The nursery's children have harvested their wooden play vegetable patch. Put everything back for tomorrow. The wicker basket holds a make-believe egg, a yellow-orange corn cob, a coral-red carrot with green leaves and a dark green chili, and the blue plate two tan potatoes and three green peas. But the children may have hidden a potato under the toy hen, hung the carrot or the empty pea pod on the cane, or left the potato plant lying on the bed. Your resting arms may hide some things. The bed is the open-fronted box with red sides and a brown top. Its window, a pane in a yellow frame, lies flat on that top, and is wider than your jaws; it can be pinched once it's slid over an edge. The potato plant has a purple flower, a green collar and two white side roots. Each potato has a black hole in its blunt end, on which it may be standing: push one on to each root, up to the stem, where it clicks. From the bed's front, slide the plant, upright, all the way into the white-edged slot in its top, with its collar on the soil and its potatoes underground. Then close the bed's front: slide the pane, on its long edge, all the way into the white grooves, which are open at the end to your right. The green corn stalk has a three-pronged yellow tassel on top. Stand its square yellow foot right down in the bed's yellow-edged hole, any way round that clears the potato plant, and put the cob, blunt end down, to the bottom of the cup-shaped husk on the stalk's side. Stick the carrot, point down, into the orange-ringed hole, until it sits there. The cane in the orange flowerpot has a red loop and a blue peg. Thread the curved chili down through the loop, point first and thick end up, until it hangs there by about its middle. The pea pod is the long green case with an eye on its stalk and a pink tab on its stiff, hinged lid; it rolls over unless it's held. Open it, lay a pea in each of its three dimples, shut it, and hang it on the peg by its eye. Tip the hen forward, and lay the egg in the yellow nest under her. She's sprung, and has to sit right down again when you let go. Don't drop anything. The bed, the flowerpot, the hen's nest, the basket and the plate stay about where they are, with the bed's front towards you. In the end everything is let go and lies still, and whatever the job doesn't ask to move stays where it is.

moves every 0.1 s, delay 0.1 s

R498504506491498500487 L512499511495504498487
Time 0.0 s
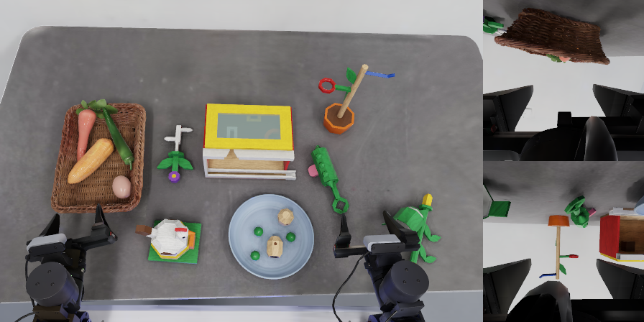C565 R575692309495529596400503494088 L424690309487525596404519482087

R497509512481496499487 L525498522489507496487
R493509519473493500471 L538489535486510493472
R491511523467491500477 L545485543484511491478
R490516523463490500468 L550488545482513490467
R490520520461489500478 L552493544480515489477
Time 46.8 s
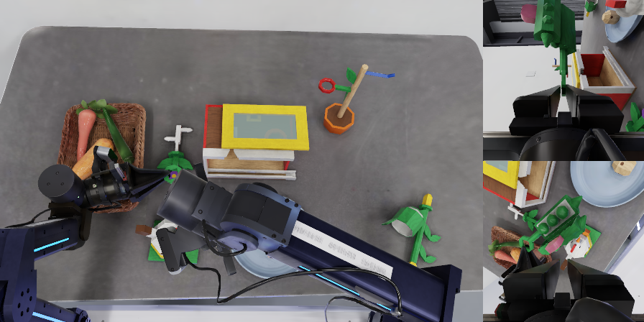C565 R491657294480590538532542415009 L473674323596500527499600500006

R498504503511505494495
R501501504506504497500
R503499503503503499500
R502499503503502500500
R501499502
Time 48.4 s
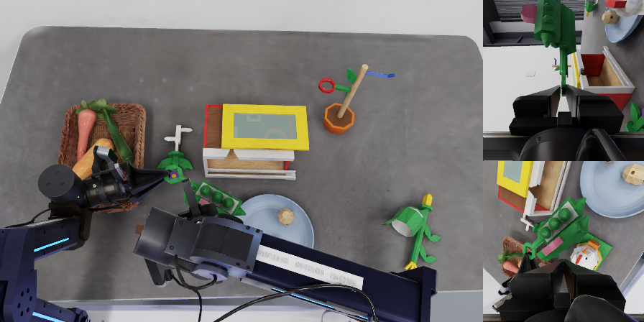C565 R490663296489585551530552420000 L473674323596500527499600500006

R505495512488498507500
R507492513485498509500
R507494512485498509500
R509498513485498507500
R509500514484498507500
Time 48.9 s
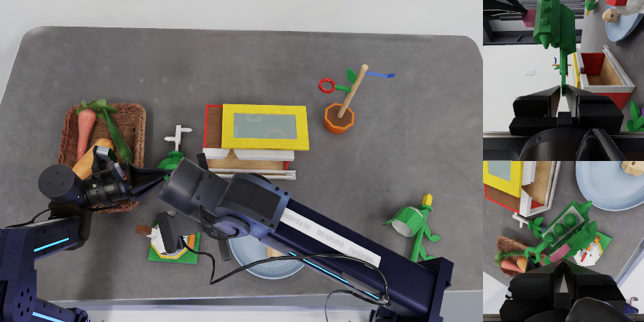C565 R492661303478591535524540411000 L473674323596500528500600500006

R509502514484497508500
R509505513484497508500
R508507512484497508500
R507509511484498508500
R507511510484498508500
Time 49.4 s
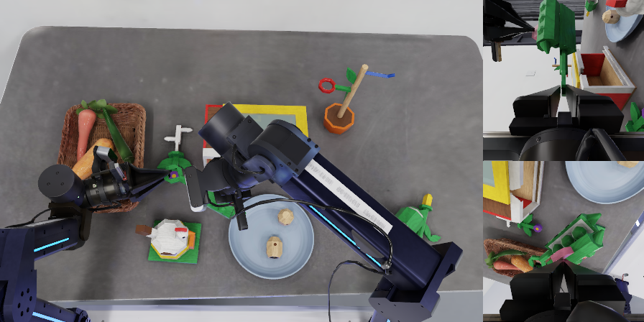C565 R497662310465593512520520404000 L473674323596500527500600500006

R505511509484497509500
R503507505490497506500
R502507503491498505500
R501508502491498505500
R502510503489498506500 L500500502
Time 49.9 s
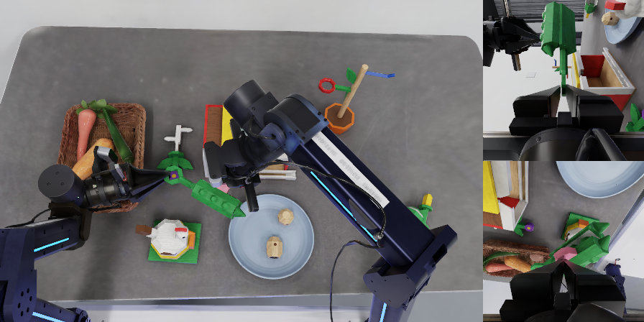C565 R499665314455589495520504402000 L473674322597500526499600500006

R502508501493498504500 L500500502
R501506500494498503500
R500507500493498503500 L499500502
R501508500492499504500
R501508500492499505500
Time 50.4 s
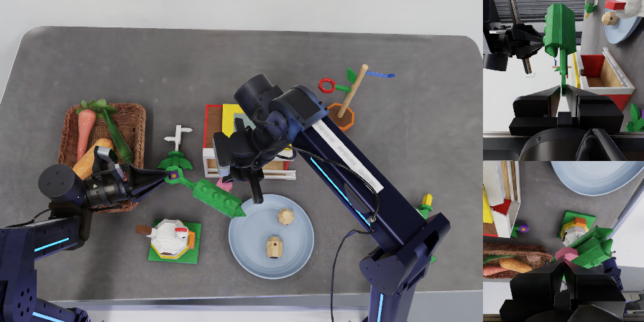C565 R500669316450586485520495402000 L473674322597500526499600500006

R500506499493498505500
R500505499495498503500
R500503498497498501500
R500502497
R500502498
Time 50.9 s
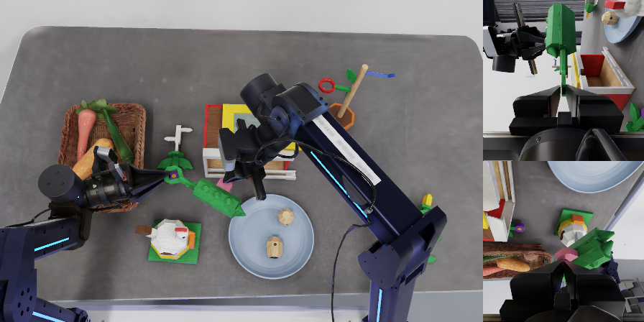C565 R500670316447582480521490403000 L473675323596501526499600500006

R500502498
R500502498
R500502498
R500502498
hold
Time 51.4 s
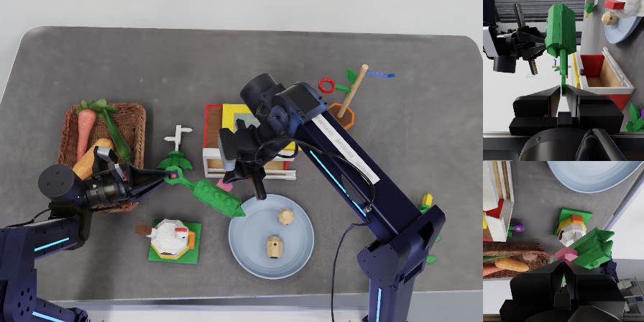C565 R500670316447582479522489403000 L473675322597501526499600500006

hold
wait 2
R503493501
R506486502
R512477502501500501506
R516472501502499503506 L501502498
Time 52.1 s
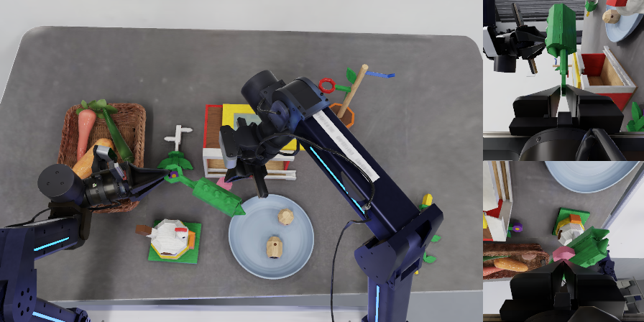C565 R501668316447582478522488403000 L473674323596500527499600501006

R527479491503495511517 L509498494510501503495
R535487481504492518516 L516494490521500506495
R529490484506491518517 L525490487535499511495
R519492490508492516509 L530488486542498514495
R508494494505495510505 L532488485546498515495
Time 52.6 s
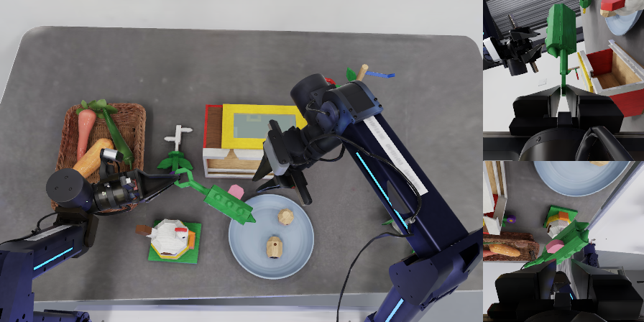C565 R515662311436573476530495405022 L480670319596500527491595531006

R502493499504498506500 L531489485547498515495
R498494500502499503500 L531489485548497515495
R499494500 L532488486548497515495
R499494500 L531488486546497515495
R499495500 L529487487545496515495
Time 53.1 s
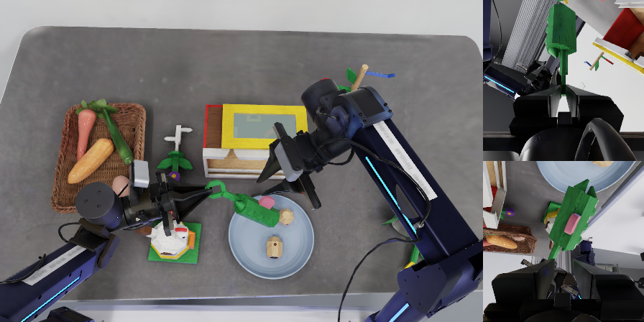C565 R516662310433570476534499406025 L496663309596500528475545586006

R499496500 L522489491536497512495
R500497500 L515493495527497509495
R500498501 L507496499514498505495
L503497500506499502495
L501498501
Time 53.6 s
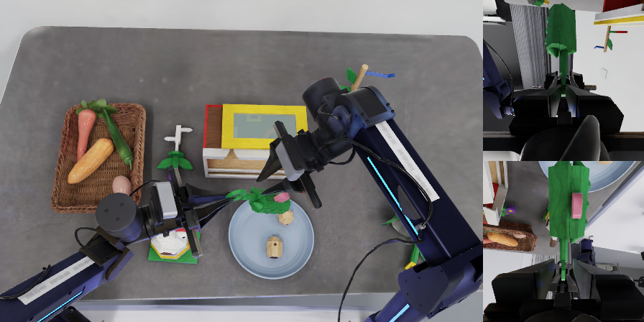C565 R516661310432570476533500406025 L505660305595501532468502595006

hold
L500498500
L500498500
L500498500
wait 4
R494505498
R490509496
R488510496
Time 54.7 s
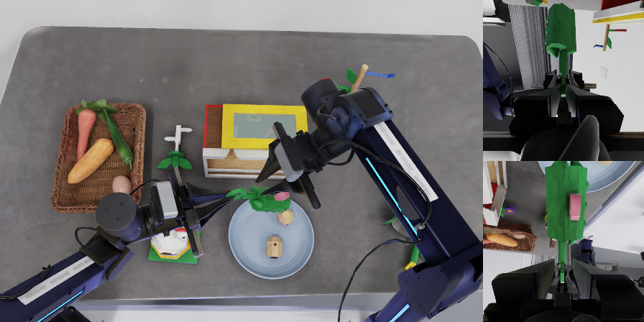C565 R515662309433570476534500406025 L505660305595500532468501595006

R490508498
R492507499
R493506499
R494505499500501500500
R496503500
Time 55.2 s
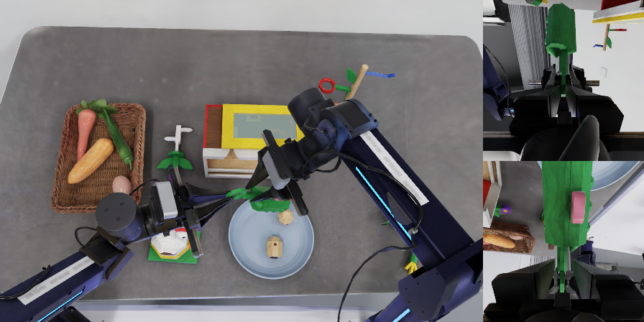C565 R511666308432569475534500406025 L505659305595500532468501595006

R496504500
R495505499
R495504498
R497501499500501500476
R499500500500501500476
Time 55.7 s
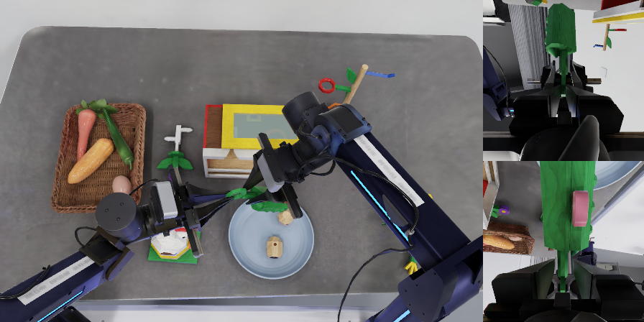C565 R509668307432569476534500406013 L505659305595500532468501595006

R500500500500500500488
R500500500500500499488
R500500500500500500488
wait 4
L500500500500501500514
L500500500500501500514
L492501497500500500511
L484504493
